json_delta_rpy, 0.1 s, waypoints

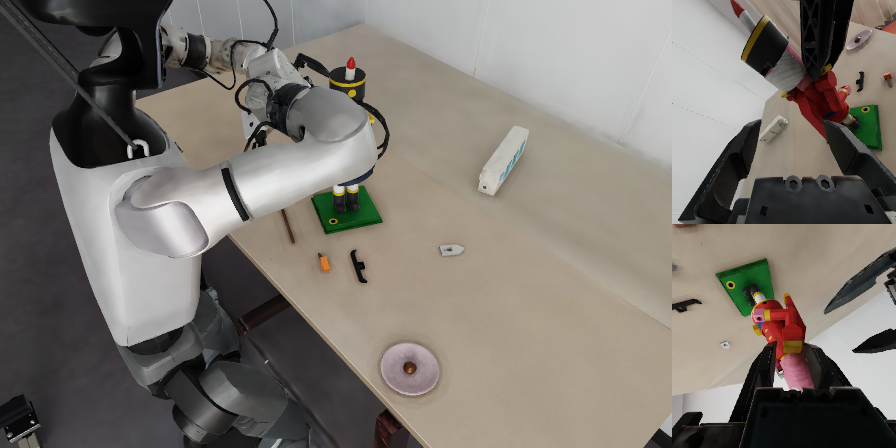R 299 34 187, 61 19 -77, 32 83 45, 32. L 340 110 192, 38 -91 -16, -63 -12 -76, 70. Camera -66 -547 624, 40 61 -69, 83 -56 0

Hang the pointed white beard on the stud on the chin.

{"right": {"position": {"x": 0.5, "y": 1.7, "z": 4.1}, "rotation": {"roll": 0.6, "pitch": 0.1, "yaw": 0.4}, "grip": 0.41}, "left": {"position": {"x": -0.6, "y": 0.4, "z": -0.4}, "rotation": {"roll": 0.1, "pitch": 0.0, "yaw": -0.1}, "grip": 0.87}}
